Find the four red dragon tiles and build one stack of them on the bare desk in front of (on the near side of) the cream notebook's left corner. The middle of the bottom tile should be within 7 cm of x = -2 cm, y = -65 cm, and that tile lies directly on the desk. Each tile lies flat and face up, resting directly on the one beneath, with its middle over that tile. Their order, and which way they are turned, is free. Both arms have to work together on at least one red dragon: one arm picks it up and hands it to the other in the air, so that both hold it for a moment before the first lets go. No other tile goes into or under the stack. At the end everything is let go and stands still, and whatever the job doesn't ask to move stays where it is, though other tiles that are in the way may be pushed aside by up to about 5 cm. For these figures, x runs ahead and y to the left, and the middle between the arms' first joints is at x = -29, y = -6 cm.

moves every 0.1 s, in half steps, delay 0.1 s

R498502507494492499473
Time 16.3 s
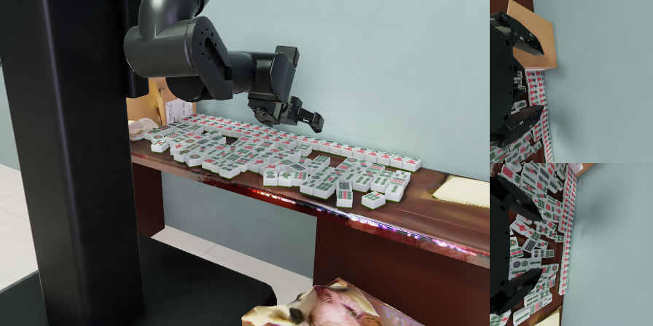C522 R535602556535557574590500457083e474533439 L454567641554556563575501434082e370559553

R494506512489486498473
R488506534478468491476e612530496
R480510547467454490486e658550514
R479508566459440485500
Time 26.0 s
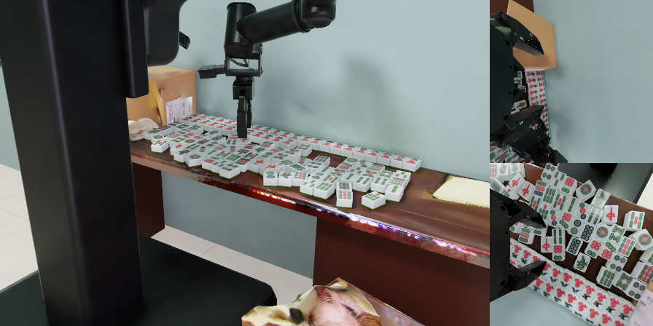C522 R502627605500600500514500599056e541524547 L454567641554556563575501434082e370559553

R497516500
R499512498
R499508498
R499506498500500500476
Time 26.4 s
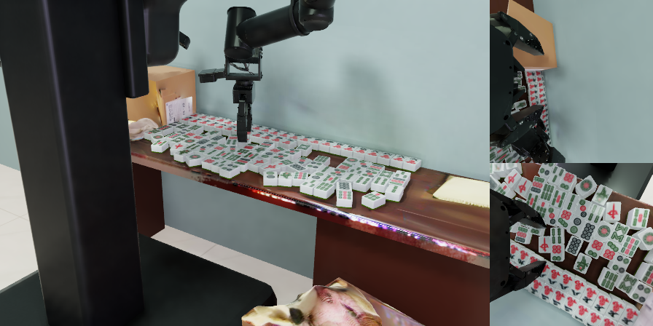C522 R502629605500600500514500599056e541525547 L454567641554556563575501434082e370559553

R500504500500500500476e498510494
R498504501500500500480
R498504497500500503487
R498504497501500502487
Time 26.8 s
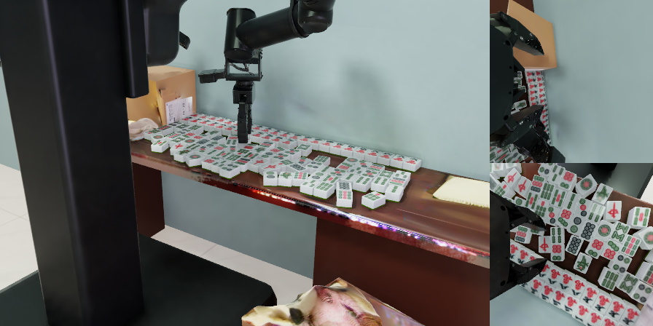C522 R502629605500600500514500599045e540526546 L454567641554556563575501434082e370559553

R498504497500500500487
R498504497
R498504497
R498504497
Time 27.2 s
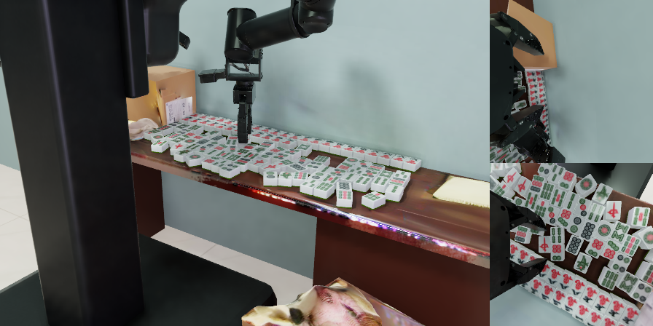C522 R502629605500600501515499599045e541526546 L454567641554556563575501434082e370559553

R498504497
R498502497
R498502497
R498504497
R499504498
R498502497
R498502497
R499502498
R499502498
R498502497
R498490497
R499476498
R502456499
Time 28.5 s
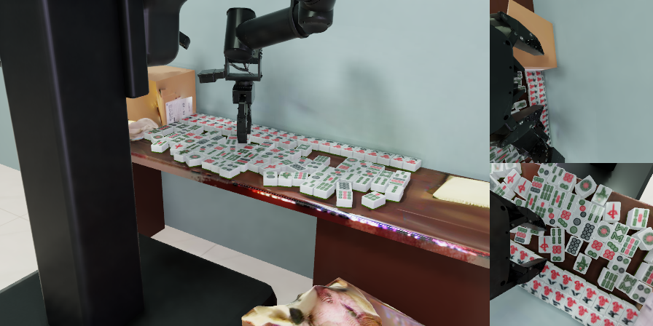C522 R501628604500600500514500599045e542525546 L454567641554556563575501434082e370559553

R505442504
R525446484501504502490
R545454467503508500490
R572470439502512499490
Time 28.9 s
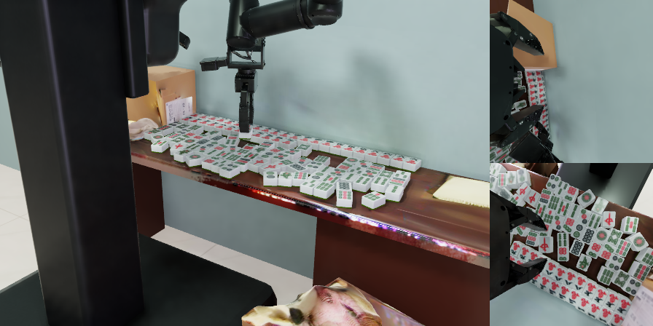C522 R507619600500600500518500598045e548521540 L454567641554556563575501434082e370559553

R579480426501514502490
R596492411500518500490
R596496408500518500490
R595500404500516500490
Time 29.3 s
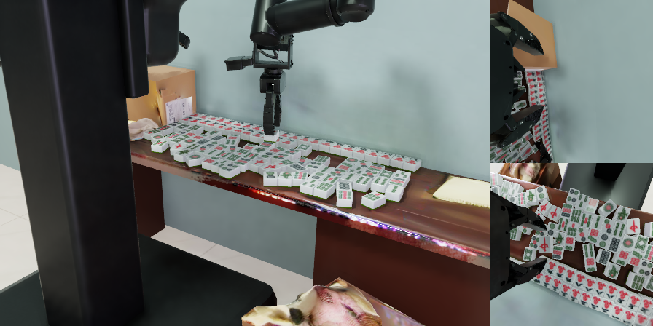C522 R526617582500600500529500596045e561517522 L454567641554556563575501434082e370559553

R597500405501516502490e537482373
R597500405501518502490e526480371
R595500404500518500490
R599500409502516499490
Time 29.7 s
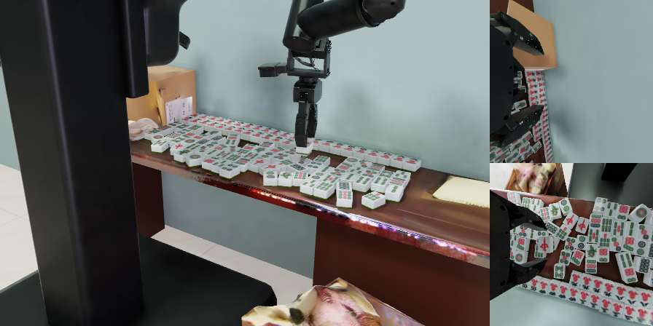C522 R546618562500600500541500591045e567512497 L454567641554556563575501434082e370559553

R601500407502518499490
R604500405500520500490
R605500407502518499490
R608500407502518499490
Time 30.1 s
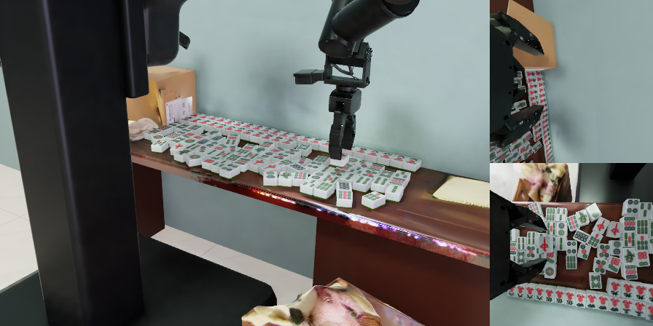C522 R567618543500600501552500586045e566503477 L454567641554556563575501434082e370559553

R607500406499520498490
R611500405500520497490
R610502403500520497490
R597502410499518498490
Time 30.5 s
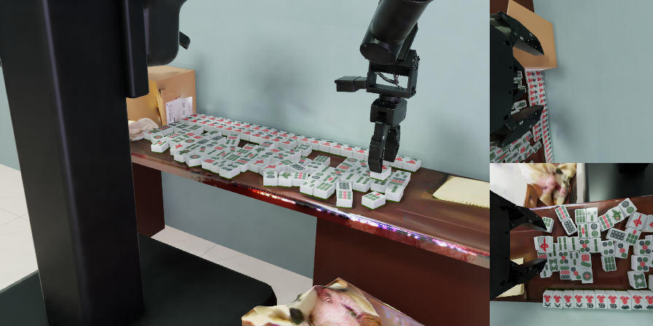C522 R587619523500600501563500578045e563497466 L454567641554556563575501434082e370559553

R584500425499514498490
R559498451500510497490
R539498469500508497490
R516498488
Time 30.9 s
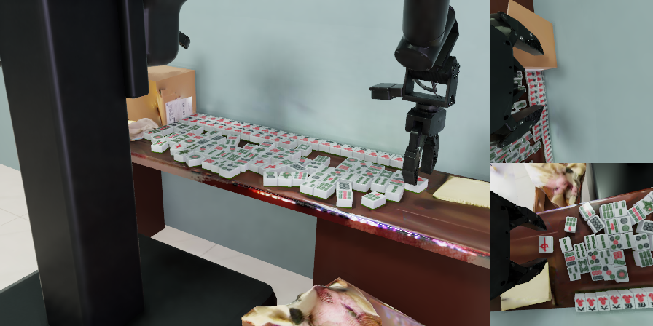C522 R599619513501600500568499573045e562495462 L454567641554556563575501434082e370559553

R509498496
R503498500
R503498500
R503498500
R504496502
R503496500
R503498500
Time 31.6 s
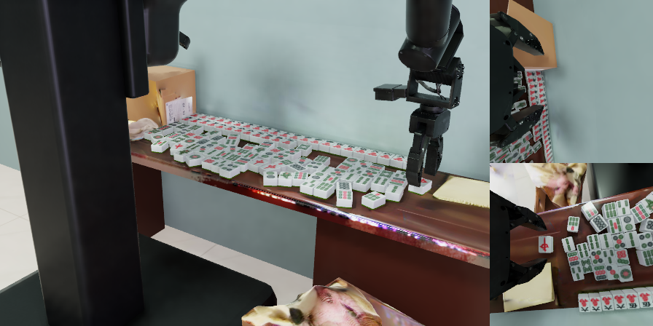C522 R600619511501600500569499573045e562495462 L454567641554556563575501434082e370559553

hold
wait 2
R512504493
R522508483
R533522468
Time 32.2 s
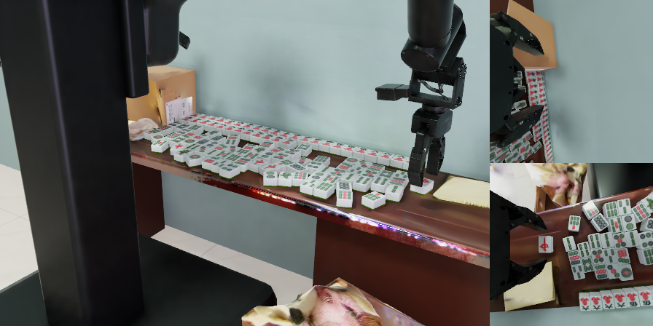C522 R602620510501600501569499573045e562496463 L454567641554556563575501434082e370559553

R538534457
R526536465
R513534480
R499528496
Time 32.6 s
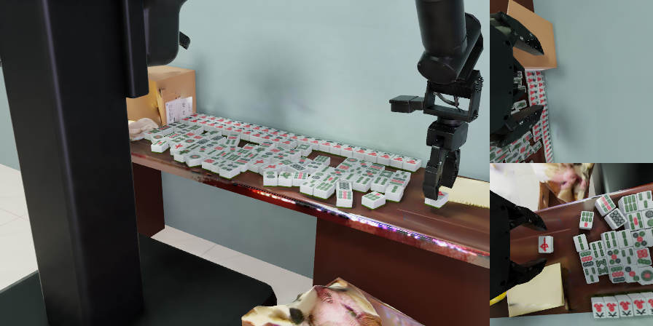C522 R608625505501600501569498573045e563498465 L454567641554556563575501434082e370559553

R498520494
R498512494
R498508497
R498506497500500503514
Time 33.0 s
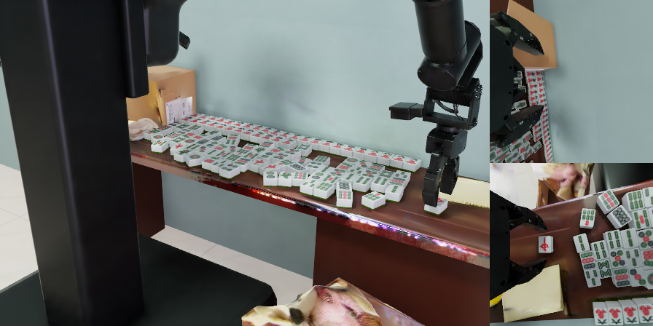C522 R608628505501600501569499573045e564500467 L454567641554556563575501434082e370559553

R498504497498500501512
R498502494498500501510
R496502498498498501505
R498502497
